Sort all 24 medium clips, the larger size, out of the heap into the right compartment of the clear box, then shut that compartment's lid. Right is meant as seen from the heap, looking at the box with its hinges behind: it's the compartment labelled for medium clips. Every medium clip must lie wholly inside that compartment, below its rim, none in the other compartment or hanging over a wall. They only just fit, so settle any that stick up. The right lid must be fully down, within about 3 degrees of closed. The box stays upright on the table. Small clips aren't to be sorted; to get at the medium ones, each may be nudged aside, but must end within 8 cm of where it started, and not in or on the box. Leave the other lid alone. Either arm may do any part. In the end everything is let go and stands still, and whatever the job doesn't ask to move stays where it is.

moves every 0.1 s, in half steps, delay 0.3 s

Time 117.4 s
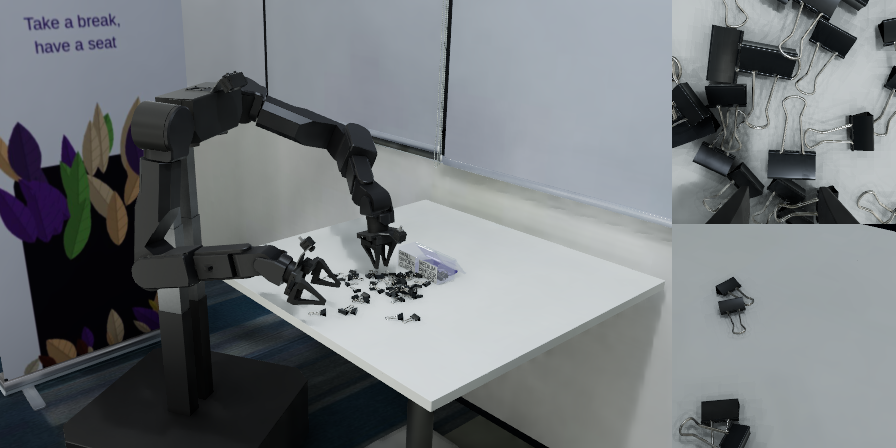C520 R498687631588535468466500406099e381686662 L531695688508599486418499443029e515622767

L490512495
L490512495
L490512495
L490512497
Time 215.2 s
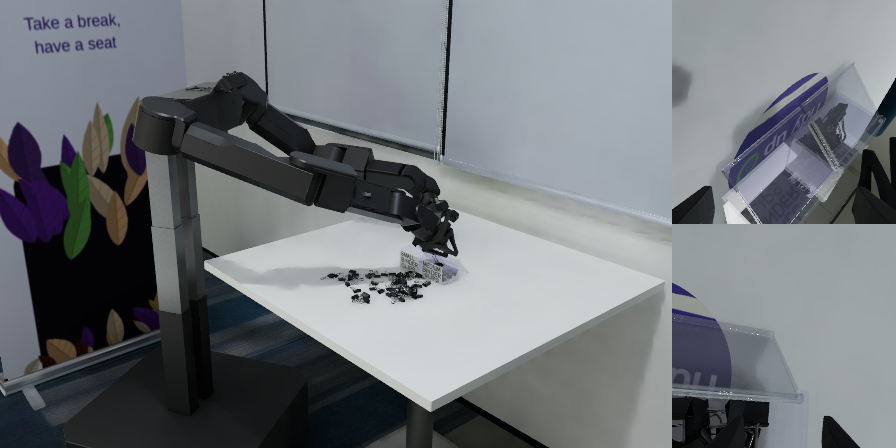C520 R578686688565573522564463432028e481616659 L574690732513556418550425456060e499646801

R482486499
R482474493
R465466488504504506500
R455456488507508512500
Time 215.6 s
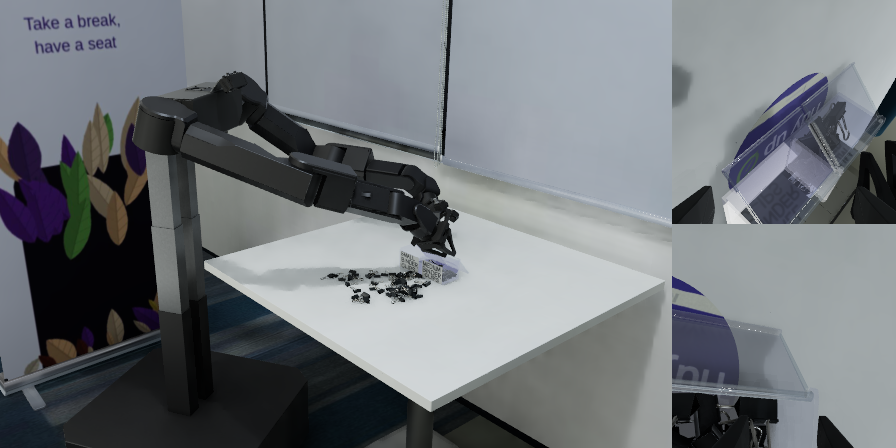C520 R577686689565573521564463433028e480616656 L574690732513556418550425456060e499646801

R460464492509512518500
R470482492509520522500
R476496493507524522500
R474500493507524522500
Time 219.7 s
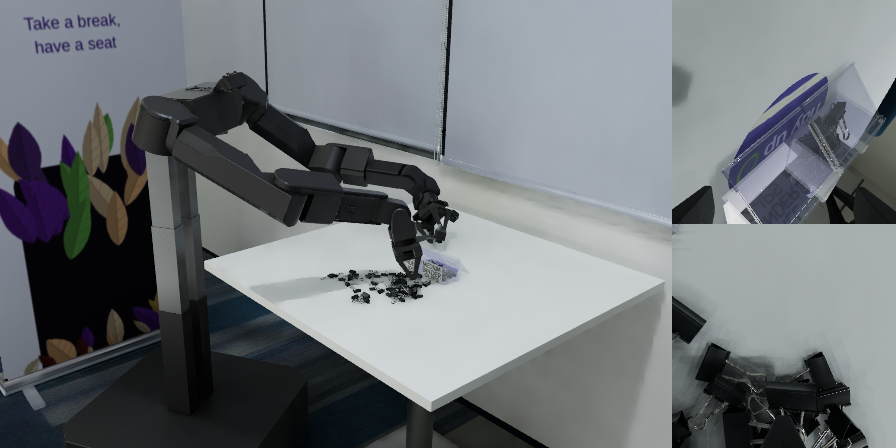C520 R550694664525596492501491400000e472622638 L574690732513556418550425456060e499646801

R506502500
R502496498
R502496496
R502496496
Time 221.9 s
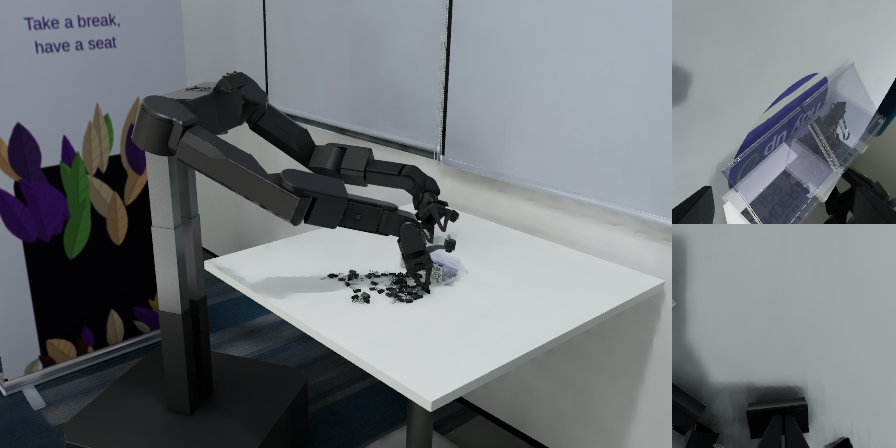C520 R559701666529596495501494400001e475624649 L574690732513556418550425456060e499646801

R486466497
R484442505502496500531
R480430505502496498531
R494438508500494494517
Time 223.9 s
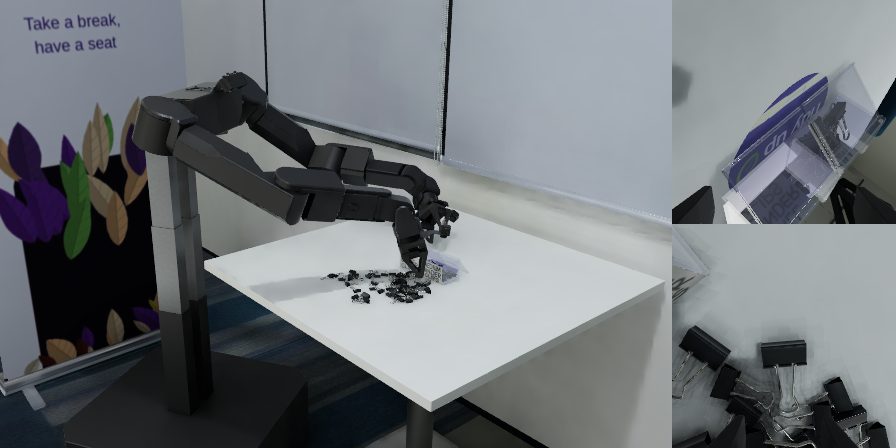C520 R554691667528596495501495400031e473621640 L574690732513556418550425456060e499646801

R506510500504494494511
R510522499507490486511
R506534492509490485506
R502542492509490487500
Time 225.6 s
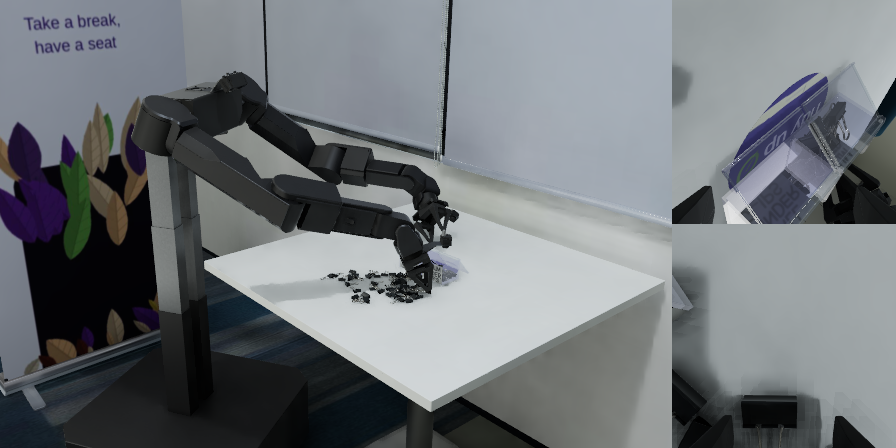C520 R559699665540592503510500400041e471626640 L574690732513556418550425456060e499646801

R506514500
R504518498
R502518496
R502514496
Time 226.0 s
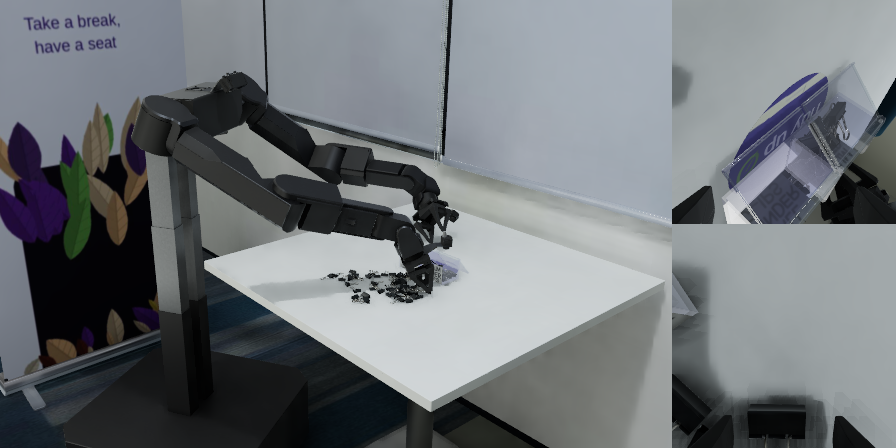C520 R560700666540591504510500401041e472626642 L574690732513556418550425456060e499646801

R502512498
R502510498
R500508498
R498508498
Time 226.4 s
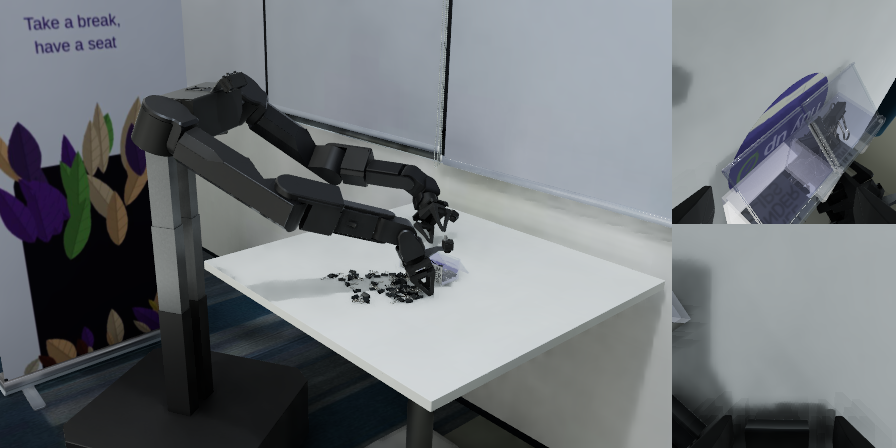C520 R560702666540592504510500400041e473627644 L574690732513556418550425456060e499646801

R498508498500500502478
R498506498500500502478
R496508494498502502489
R496506494
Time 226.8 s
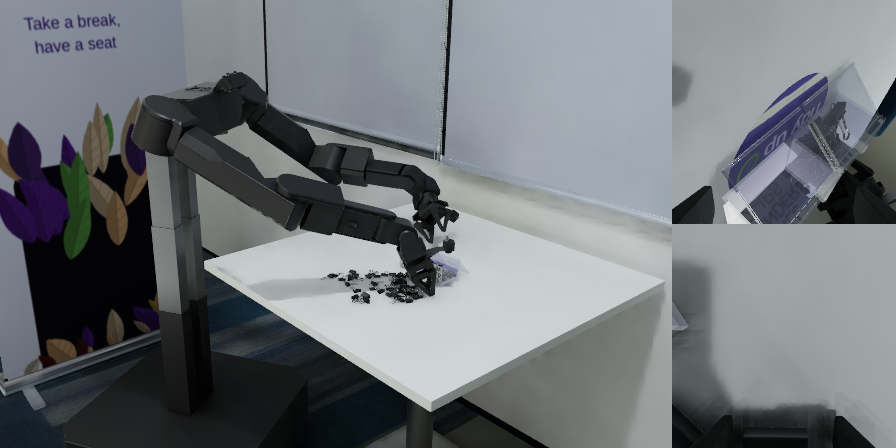C520 R561702666540591504510500401036e473627645 L574690732513556418550425456060e499646801

R496506496
R496506496
R496506496500500500507
R496506496
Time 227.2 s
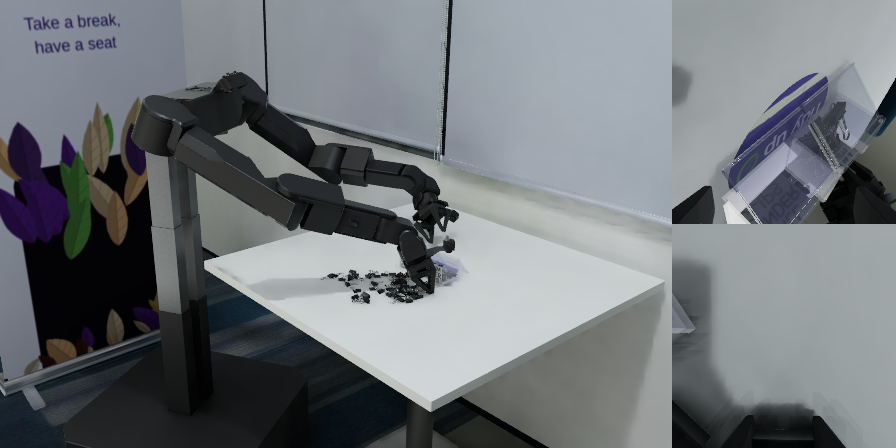C520 R561702666540591504510500400023e473627646 L574690732513556418550425456060e499646801

R496506498
R496506500
R496506500
R496506500
R496506500
R492494498
R488484499
R485452511502502496500
R489422523504506492500
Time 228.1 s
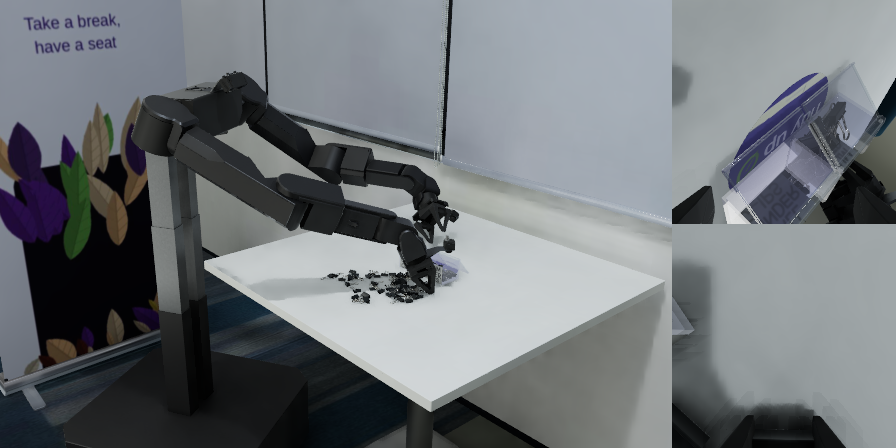C520 R561702666540591504509500400023e473627644 L574690732513556418550425456060e499646801

R505408564509504483500
R521410591513508477500
R523424595515508479500
R519440585513504483500
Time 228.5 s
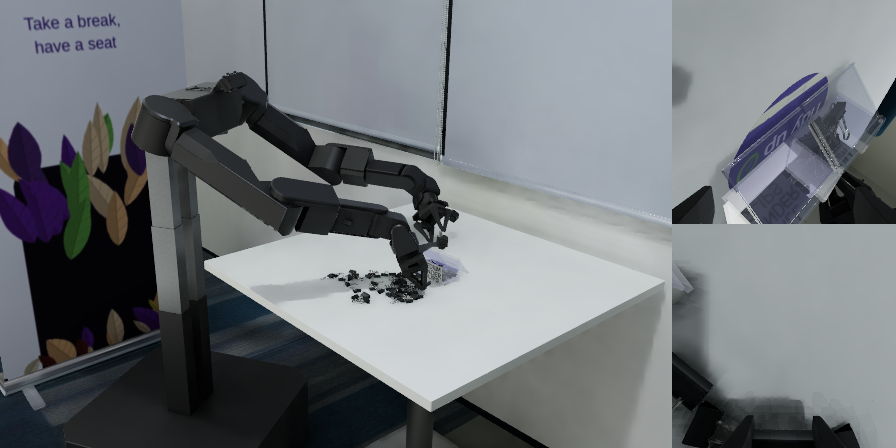C520 R556697667541591501501500400024e470627639 L574690732513556418550425456060e499646801

R517450561509504487500
R512464541507506490500
R510470532506504492500
R512480531506500494500
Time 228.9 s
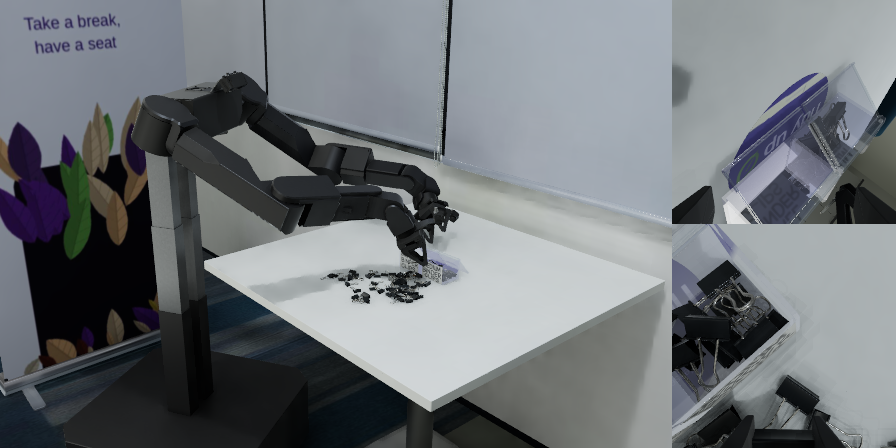C520 R559686681551586503494507400024e471627641 L574690732513556418550425456060e499646801

R517484527506502492500
R517488523506504494500
R515490517504504496500
R517490511504504496500
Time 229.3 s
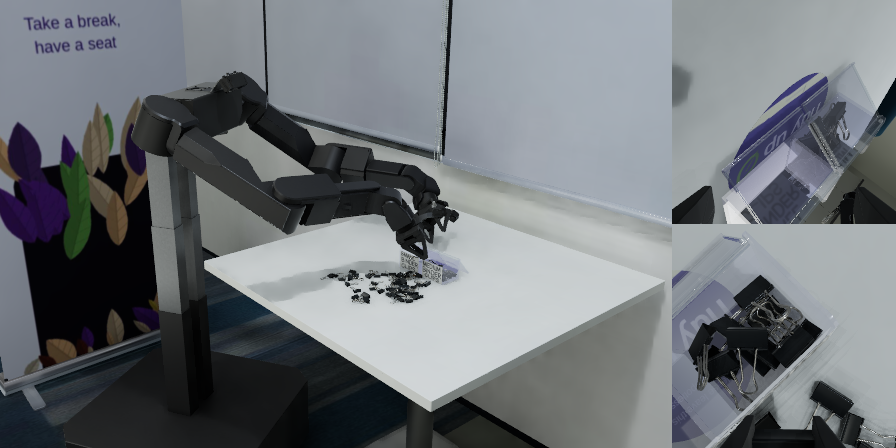C520 R560685685555584504492510401024e472629643 L574690732513556418550425456060e499646801

R519488513504504494500
R517488511504504496500
R511488509
R510486503
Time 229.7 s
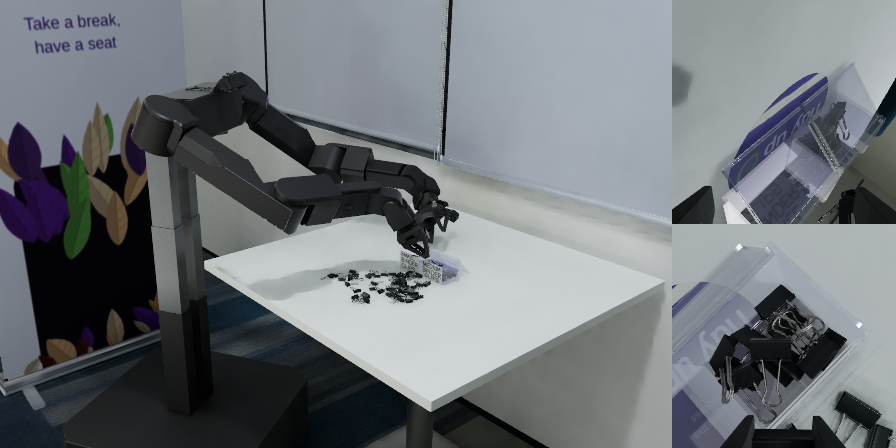C520 R562686688556583505490512401024e472630646 L574690732513556418550425456060e499646801

R510484501
R510484501
R508484502
R508486504
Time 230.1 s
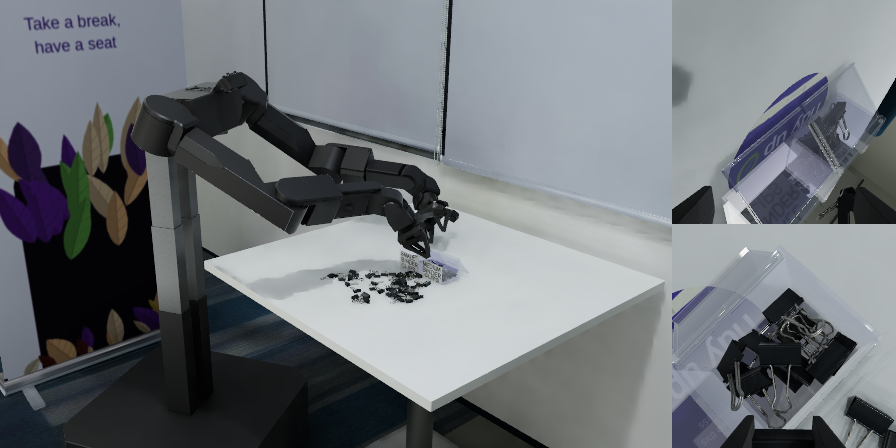C520 R562686689557582505489513401024e473630647 L574690732513556418550425456060e499646801

R506488504
R504492502
R502496500
R502498498
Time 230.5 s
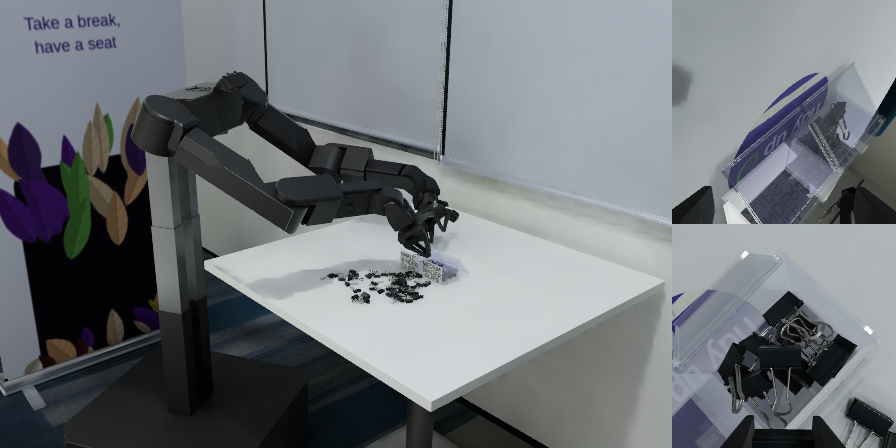C520 R562686689557582505489513402024e473630647 L574690732513556418550425456060e499646801

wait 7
R522498505510496493500
R543500510519492487500
R548508503524496491500
R546516501526498493500
R526516495514502497500
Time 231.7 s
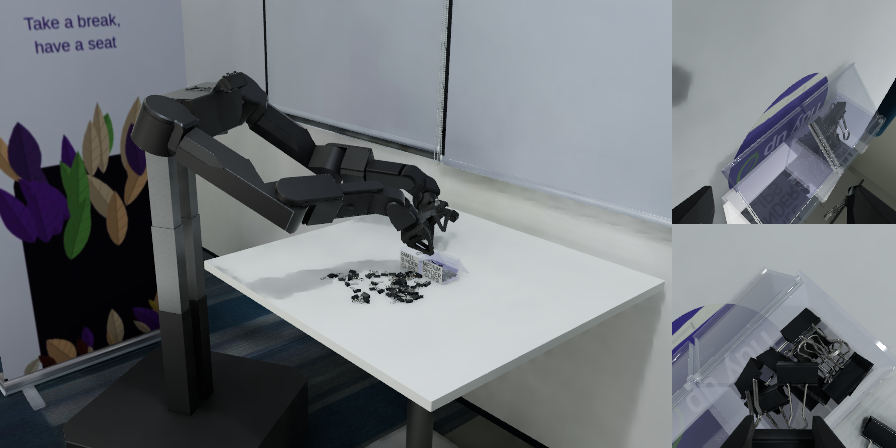C520 R566684691561579511494519402023e473630648 L574690732513556418550425456060e499646801

R505516488
R498508496
R498504500
R496504502
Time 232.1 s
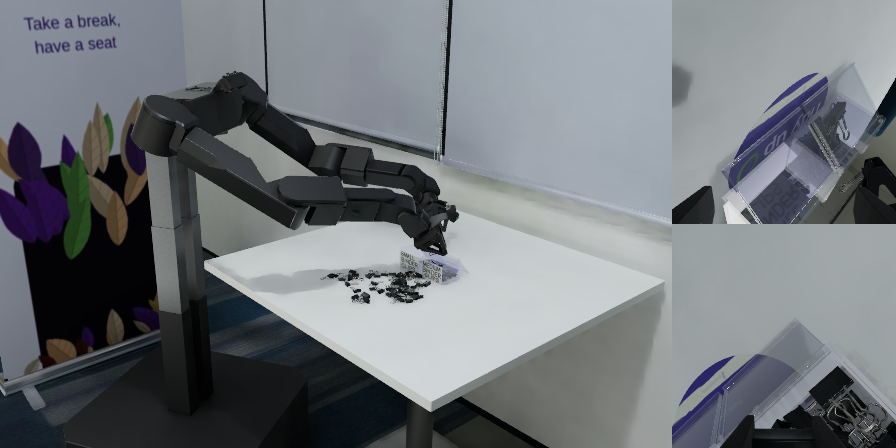C520 R574685692565573522497532405023e474631652 L574690732513556418550425456060e499646801

R498504502
R500512504
R504520504
R504522504
R502518502
R498512500500500502514
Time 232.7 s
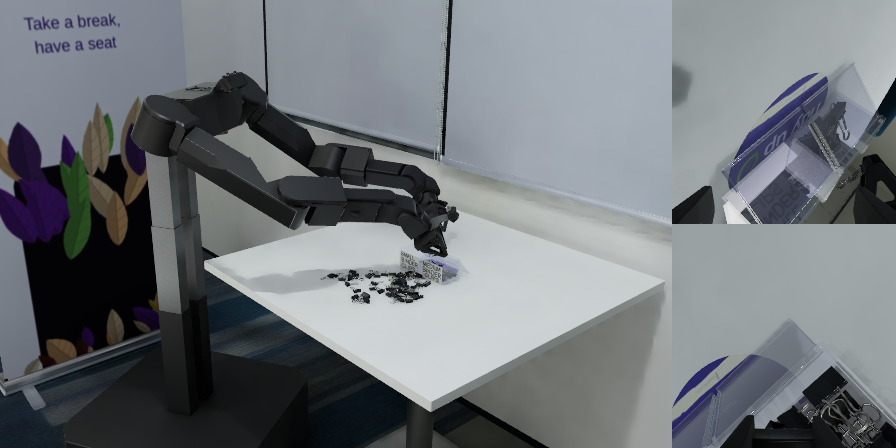C520 R574686691565573523497532405023e474631652 L574690732513556418550425456060e499646801

R498508500500500500505
R498506502
R496506502
R494498498
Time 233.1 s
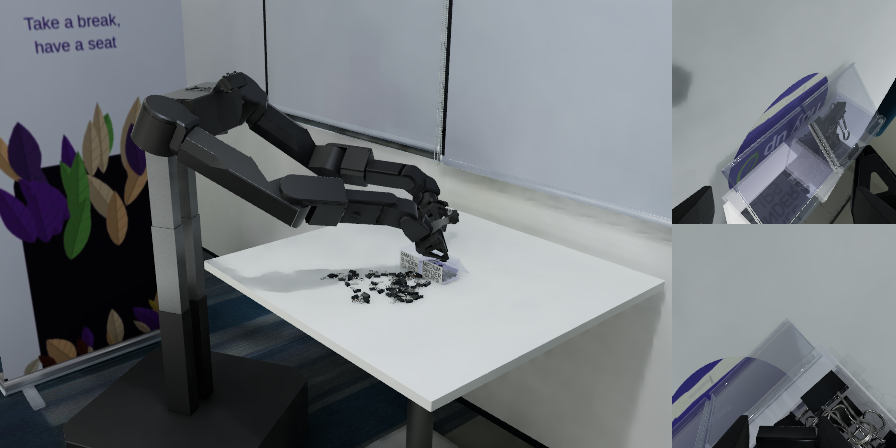C520 R575688692565573522497532405032e475631654 L574690732513556418550425456060e499646801

R494488496
R490476495
R483472485
R461472482496498504500e481494441
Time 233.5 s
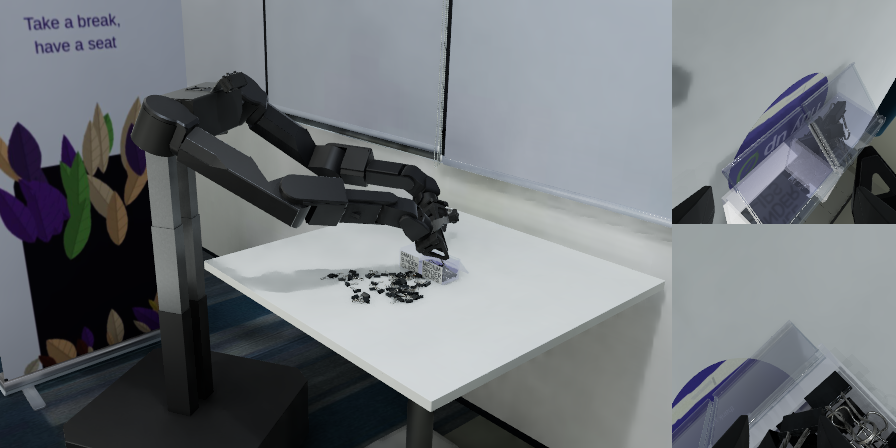C520 R575687692565573523497532405028e475631653 L574690732513556418550425456060e499646801

R439472489494494506500e476494433
R448476499492490502500
R446484509492490506513
R432498510489490513513
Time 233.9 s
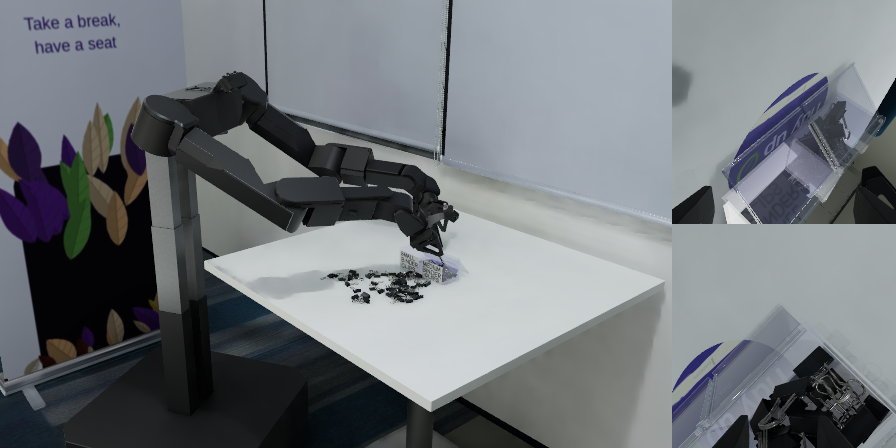C520 R569684689562576521494531405028e472631647 L574690732513556418550425456060e499646801

R433496512489486511507
R432500500489488511500
R430502496487490513500
R432498502487490513500
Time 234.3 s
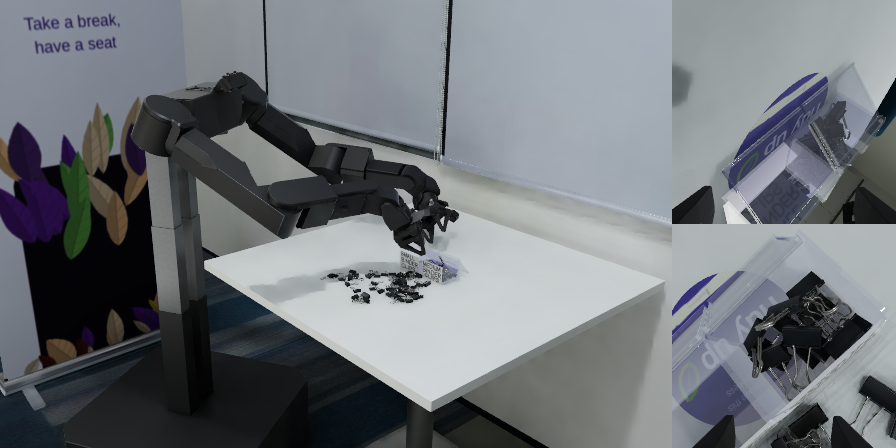C520 R555683689553583519497524403040e469630638 L574690732513556418550425456060e499646801

R434496504489488511500
R430498502489488513500
R432502496489490513500
R432502496489488513500
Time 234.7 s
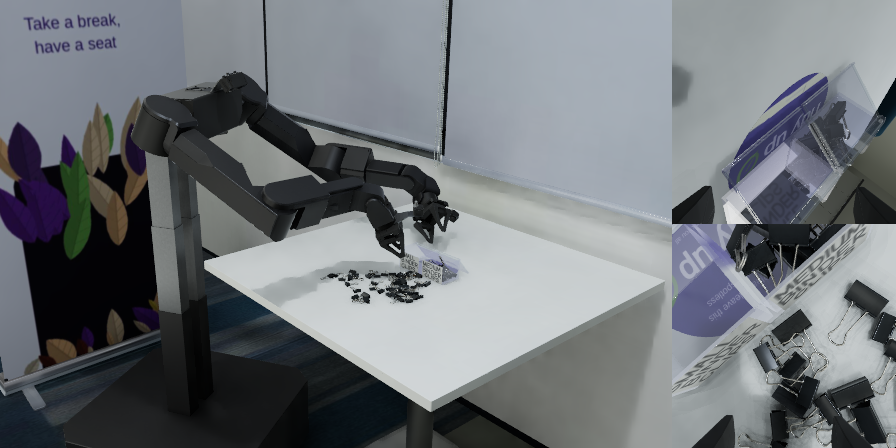C520 R543684689543589515499517401040e466628633 L574690732513556418550425456060e499646801

R428500498489488515500
R434500496489490513500
R436500497489490511500
R440502497491490511500
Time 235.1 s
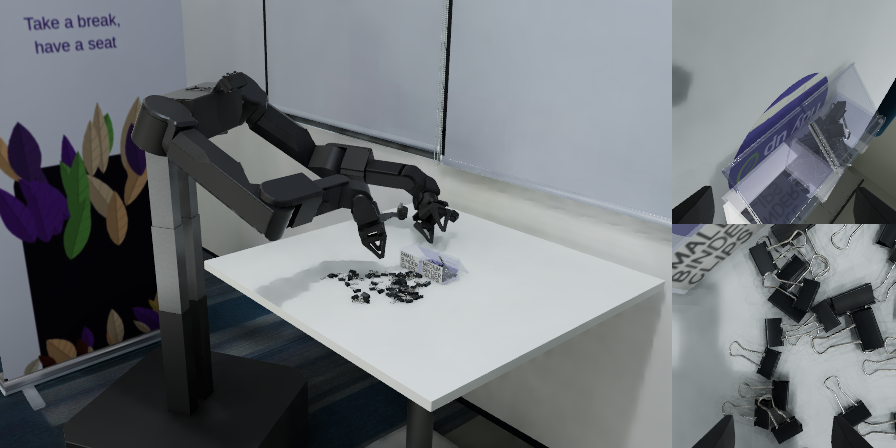C520 R528686688531594511503510401040e465626629 L574690732513556418550425456060e499646801

R446502497493490510500
R458500494494494508500
R474498493496496504500
R480506495496496504500
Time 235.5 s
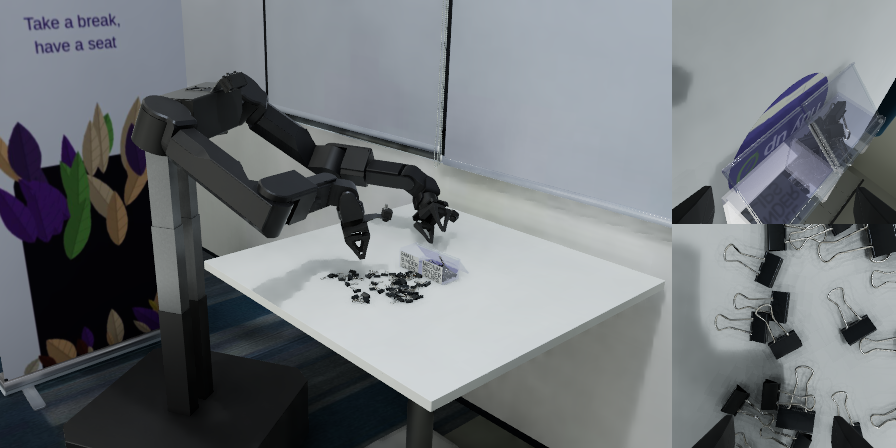C520 R516686688521597506509504400040e465623627 L574690732513556418550425456060e499646801

R482512493496496504500
R482512493
R482512493496498504500
R482512495
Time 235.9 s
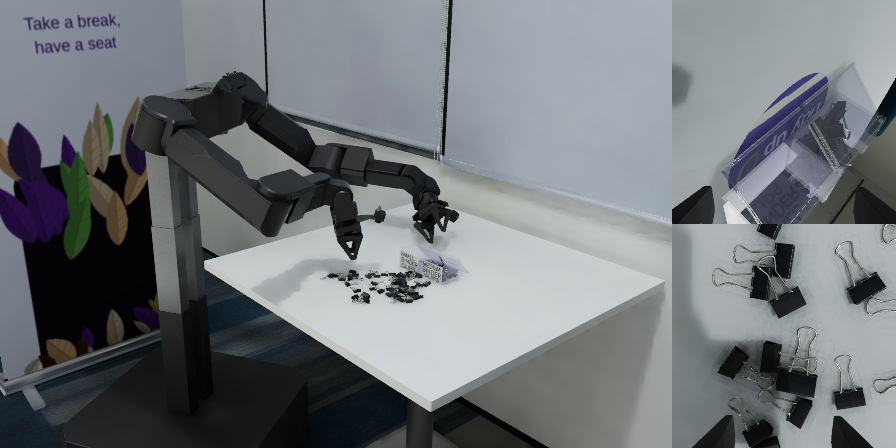C520 R511687688517598504511502401040e464622626 L574690732513556418550425456060e499646801

R484514495496498504500
R482512499
R486510497
R490506499
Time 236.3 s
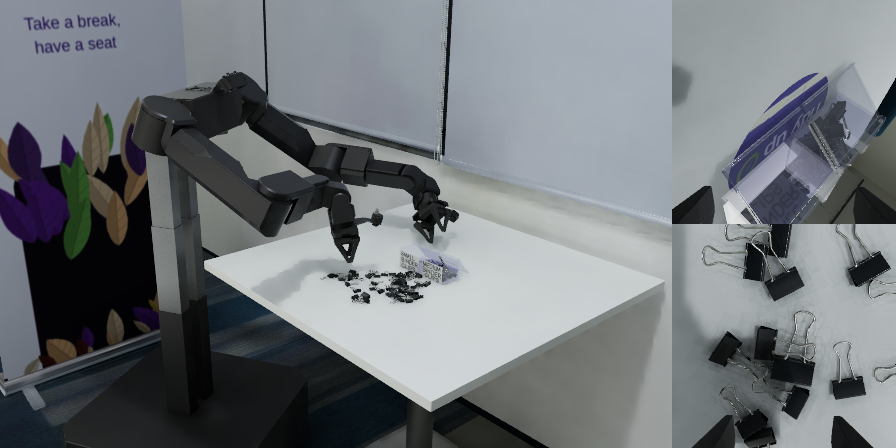C520 R509689688515599503512501401040e464622626 L574690732513556418550425456060e499646801

R494506496
R494506496
R494506496
R494506496
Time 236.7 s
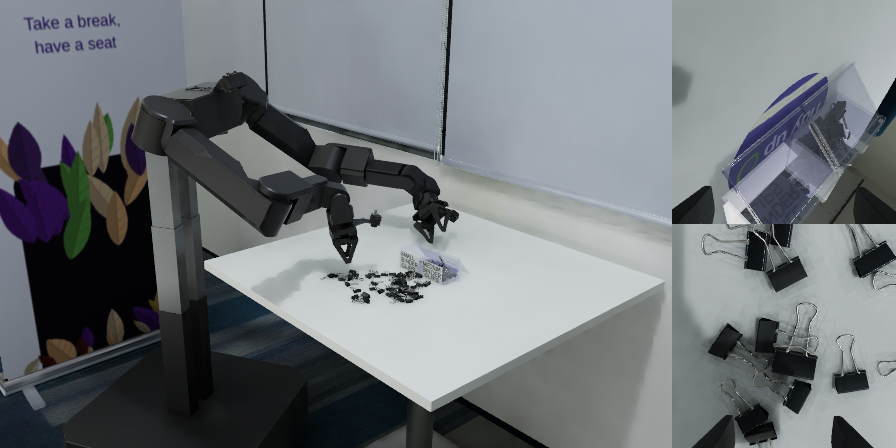C520 R508689688514599502513500401040e464622626 L574690732513556418550425456060e499646801

R494506496
R492504496
R494504496
R498502498
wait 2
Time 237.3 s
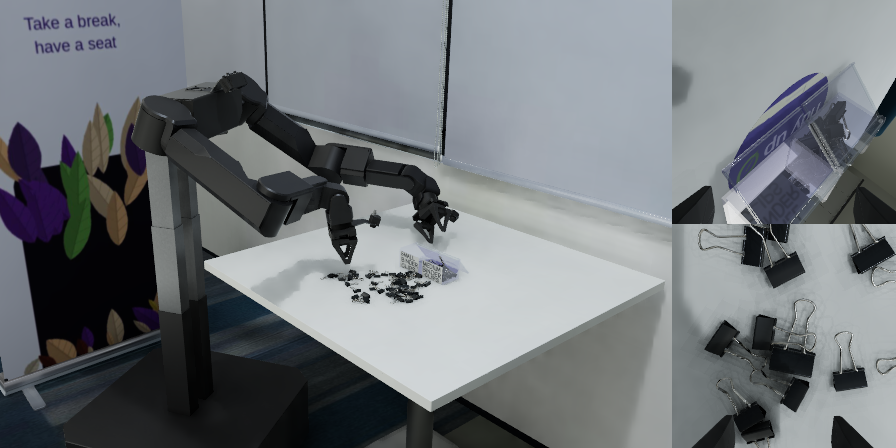C520 R507690687514599502513500401040e464623626 L574690732513556418550425456060e499646801

hold
R520514497500502502483
R538524494500504502483
R534522490500508500492
R528516500500506500500
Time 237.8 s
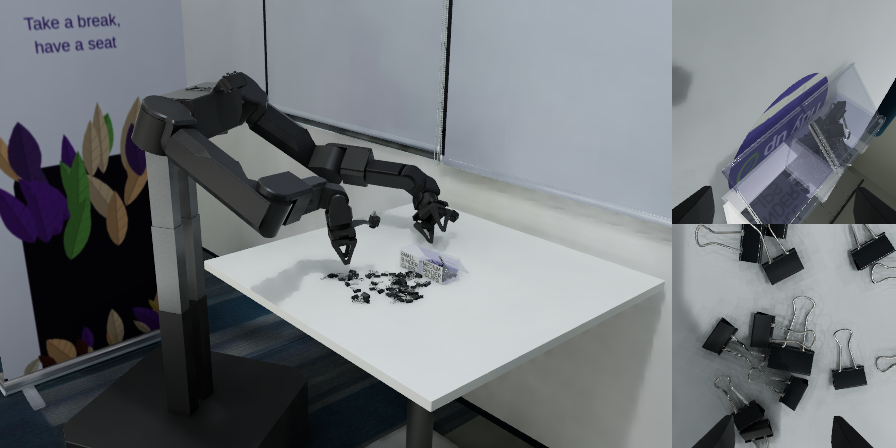C520 R507690687514599502514500401032e464623626 L574690732513556418550425456060e499646801

R530512504502504502500
R534512502502506502500
R528510500502506500500
R516512503
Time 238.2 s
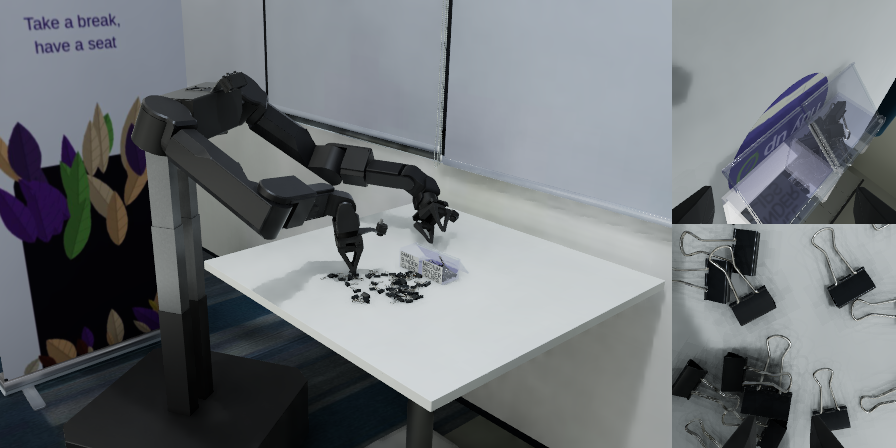C520 R513695685513599500511499401022e465625627 L574690732513556418550425456060e499646801

R508514508
R505514510
R505514510
R507512510
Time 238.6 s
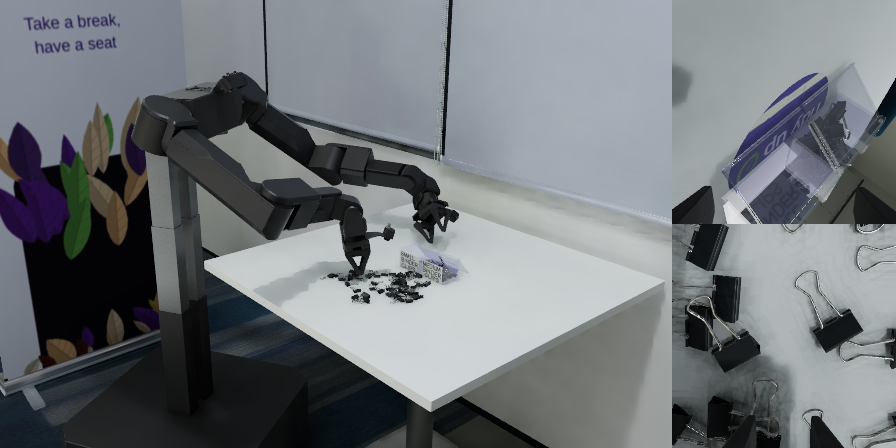C520 R516698684514599500509499400022e465626629 L574690732513556418550425456060e499646801

R507510510
R506504508
R504500508
R504498508
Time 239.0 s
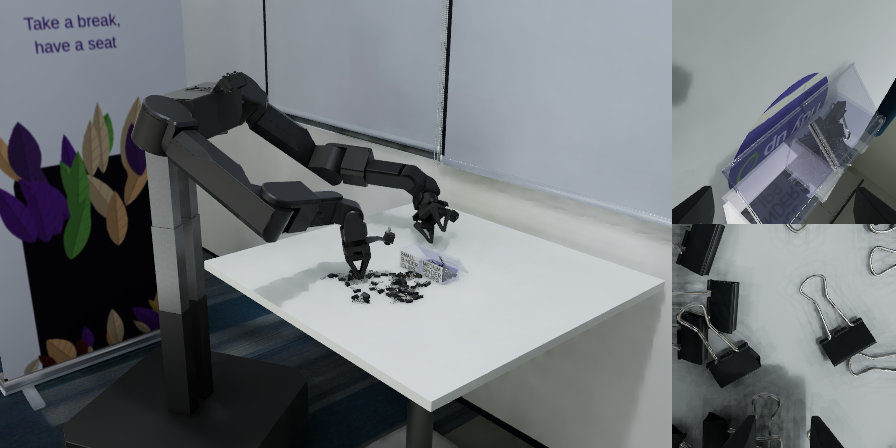C520 R516700684514599500508499400022e465627630 L574690732513556418550425456060e499646801

R504498508
R504498508
R504498508
R502498508
R502498504
hold
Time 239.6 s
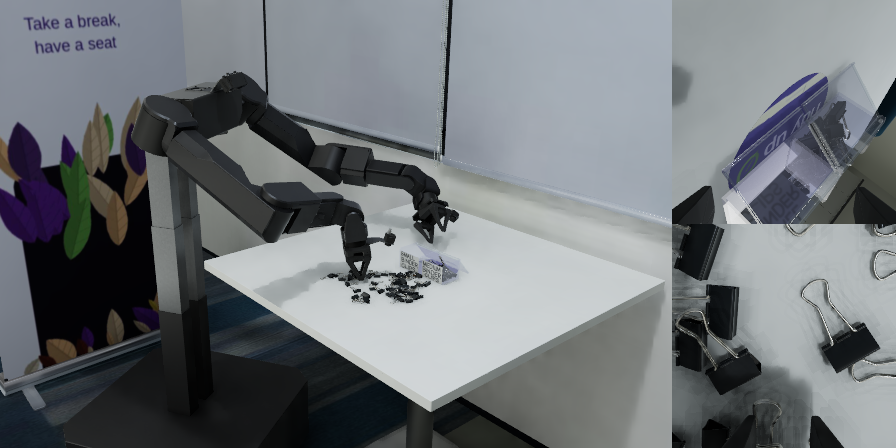C520 R517701684514599500508499400022e465628630 L574690732513556418550425456060e499646801

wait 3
R500500504
R500500508
R500500508
hold
hold
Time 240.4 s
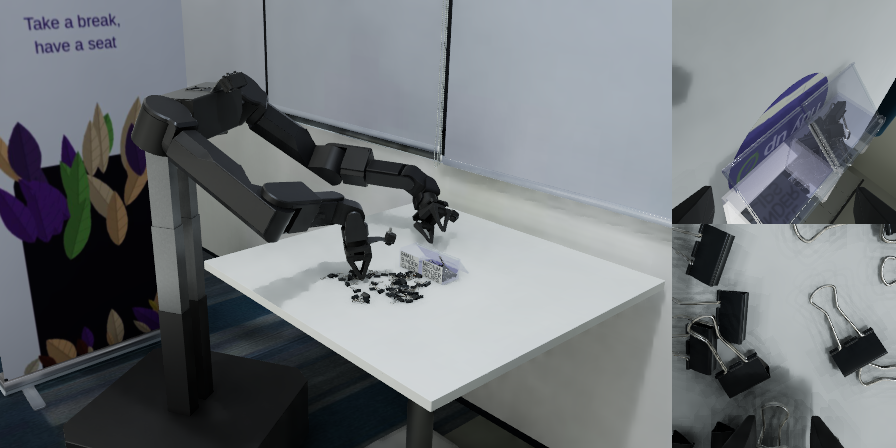C520 R517701685514599501509500400022e466628631 L574690732513556418550425456060e499646801

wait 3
R500506498
R500512498
R500514498
R502512500
R502510502
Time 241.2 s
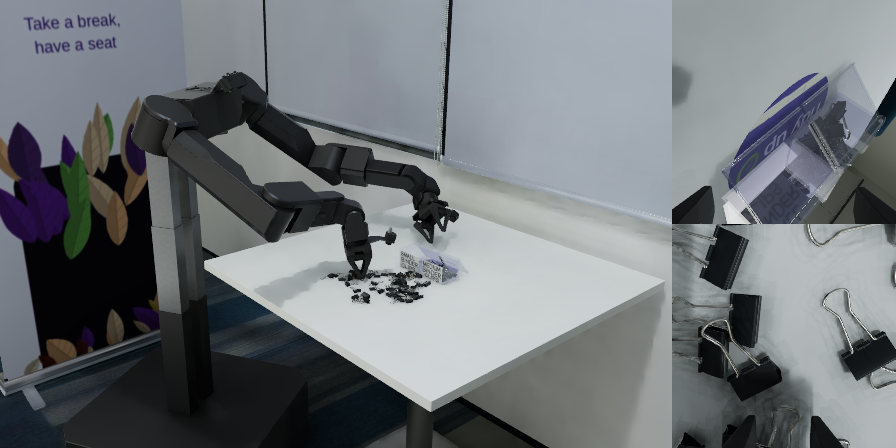C520 R517701686514599501508500400022e466628632 L574690732513556418550425456060e499646801

R502508502
R500508502
R500508502
R500508502500500500484
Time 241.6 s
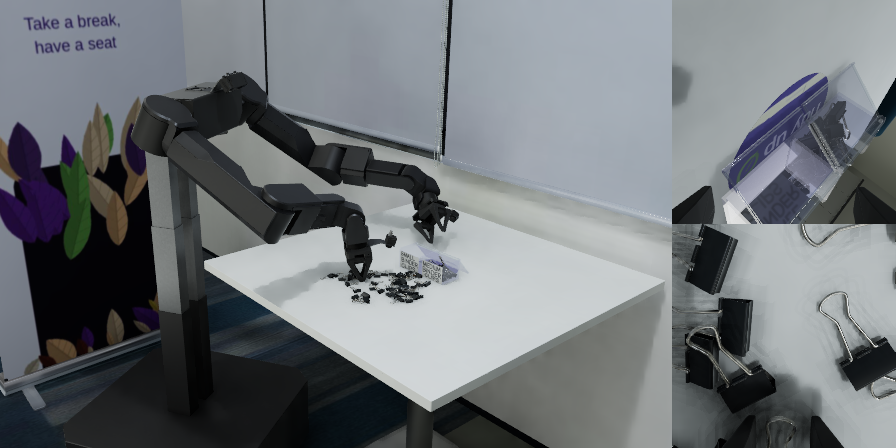C520 R517703686514599501508500400022e466629632 L574690732513556418550425456060e499646801

R498508502500500500484
R498508496498502502494
R496508494
R498506496
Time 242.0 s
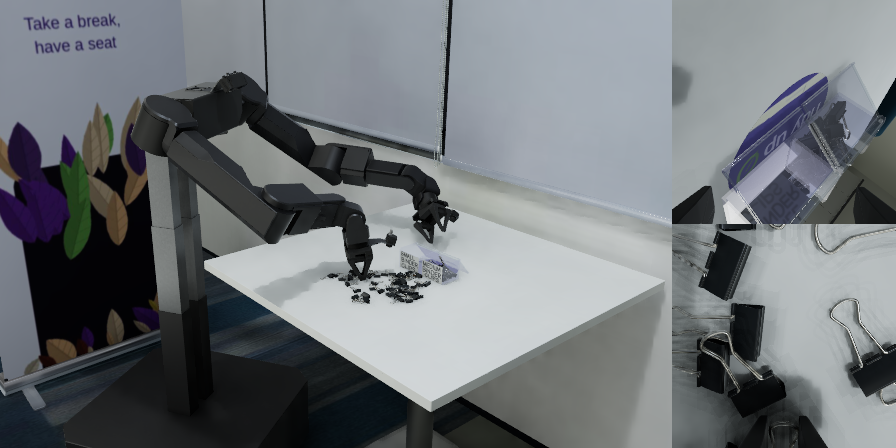C520 R518703687514599502509501400012e466629632 L574690732513556418550425456060e499646801

R498506496
R498506496
R498506496
R498506496
R496506496
R496494496
R494484496
R492454498
R494424498
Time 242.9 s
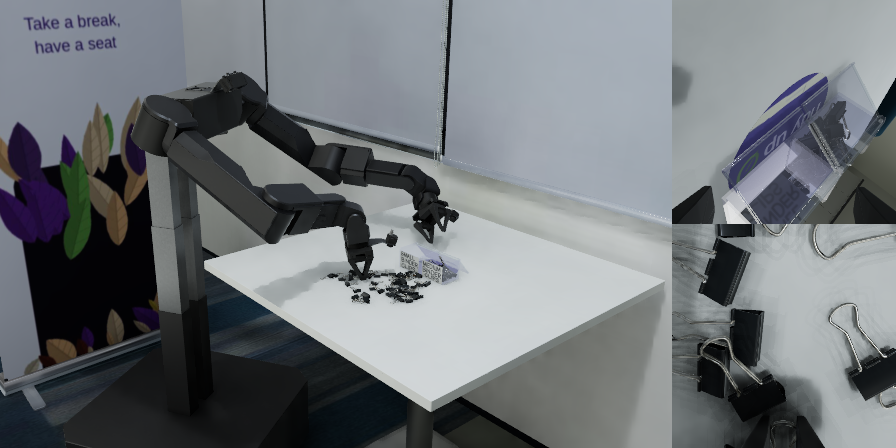C520 R518703686514599501508500400011e466629632 L574690732513556418550425456060e499646801

R504406496500496494490
R512400495500496492490
R506436502502496496491
R504468504
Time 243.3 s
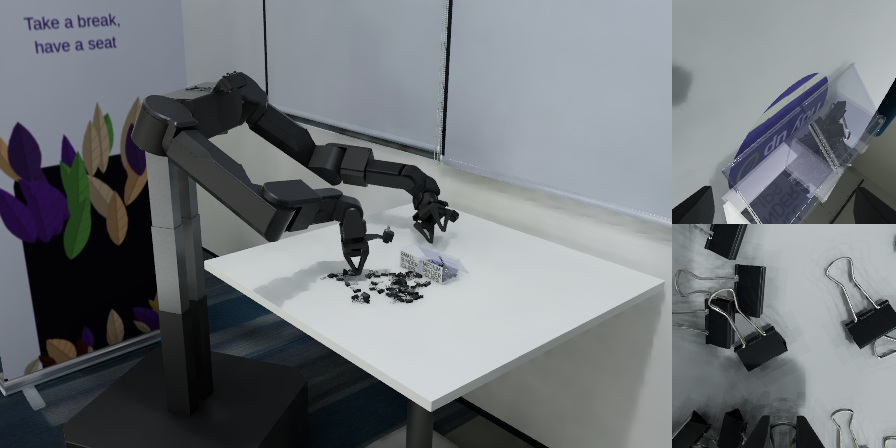C520 R515695686511599500506500400011e466626631 L574690732513556418550425456060e499646801

R502484500
R500486500
R500486500
R502486500
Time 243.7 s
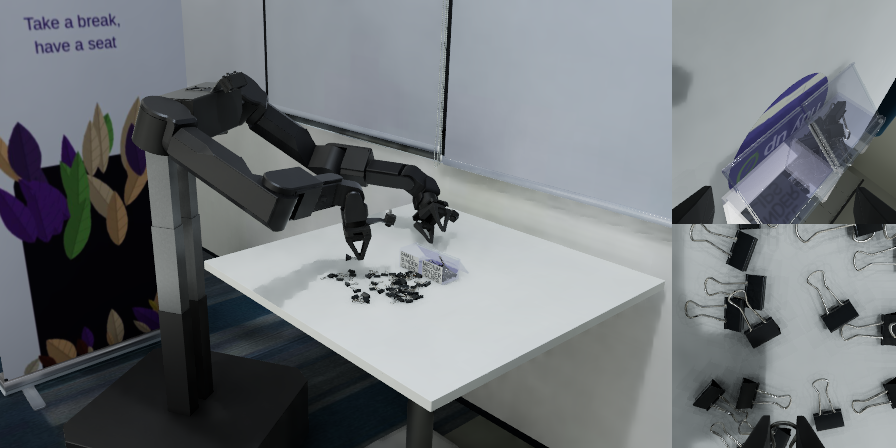C520 R516688686513599501507500400011e467620629 L574690732513556418550425456060e499646801

R502492498
R502492498
R502492498
R504494500
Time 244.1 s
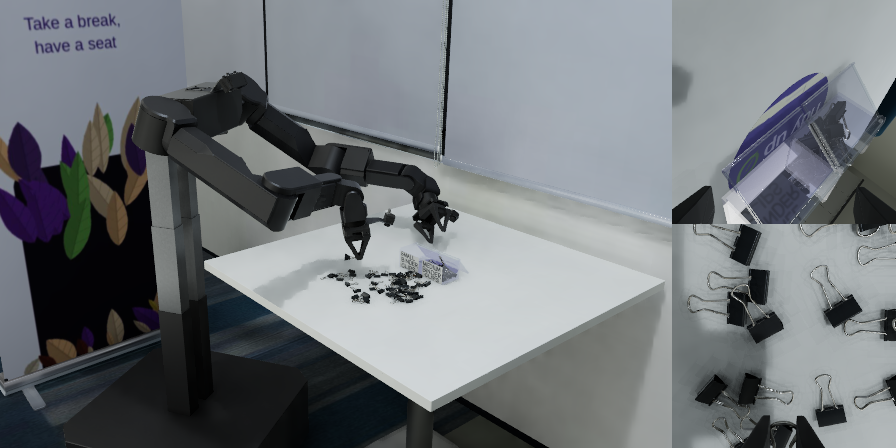C520 R516688686512599501508500400011e467620629 L574690732513556418550425456060e499646801

R502496500
R500500502
hold
R530496502506512492491
